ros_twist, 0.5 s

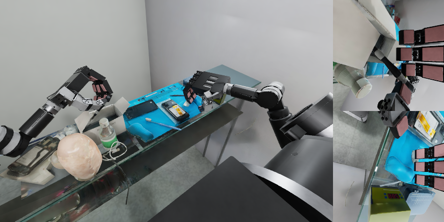R 509 -526 61, 31 70 -64, 81 -54 -20, 71, tips -27 91 161, -16 163 188, -20 186 164, -18 206 136. L 631 -136 192, -60 -78 19, -73 63 27, 15, tips -20 -100 155, -33 -122 142, -42 -130 109, -39 -148 83. Base. Head -36 41. Camera 96 -37 563, 61 -43 -66, -58 -82 0

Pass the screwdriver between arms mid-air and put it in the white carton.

right_twist: {linear: {x: 0.000, y: 0.000, z: 0.000}, angular: {x: 0.00, y: 0.00, z: 0.00}}
right_gripper: {position: 0.070}
right_thumb: {thumb_x: 0.000, thumb_y: 0.000, thumb_z: 0.000}
right_index: {index_x: 0.000, index_y: 0.000, index_z: 0.000}
right_middle: {middle_x: 0.000, middle_y: 0.000, middle_z: 0.000}
right_ring: {ring_x: 0.000, ring_y: 0.000, ring_z: 0.000}
left_twist: {linear: {x: 0.015, y: 0.025, z: -0.033}, angular: {x: 0.00, y: 0.00, z: 0.00}}
left_gripper: {position: 0.014}
left_thumb: {thumb_x: 0.000, thumb_y: 0.000, thumb_z: 0.000}
left_index: {index_x: 0.000, index_y: 0.000, index_z: 0.000}
left_middle: {middle_x: 0.000, middle_y: 0.000, middle_z: 0.000}
left_ring: {ring_x: 0.000, ring_y: 0.000, ring_z: 0.000}
cmd_vel: {linear: {x: 0.000, y: 0.000}, angular: {z: 0.000}}
head: {pan: 0.00, tilt: 0.00}
